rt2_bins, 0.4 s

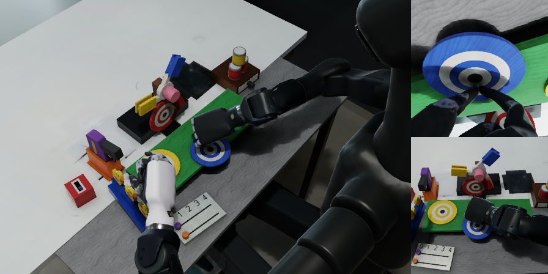R 454 40 62, 43 -13 -90, 34 94 3, 0, tips 12 106 164, 14 128 181, -2 93 119, -22 96 123, -41 100 123. L 429 274 224, 88 -8 -47, 14 -90 42, 50, tips 29 97 167, 32 168 174, 30 105 106, 50 108 102, 68 113 99. Camera -67 579 1036, 43 -45 -78, -72 -70 0

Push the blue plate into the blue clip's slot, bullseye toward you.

0 131 128 137 128 127 128 255 128 128 128 128 128 128 128 128 128 128 128 128 128 128 128 128 128 128 128 128 128 107 128 128 128 128 128 128 128 128 128 128 128 128 128 128 128
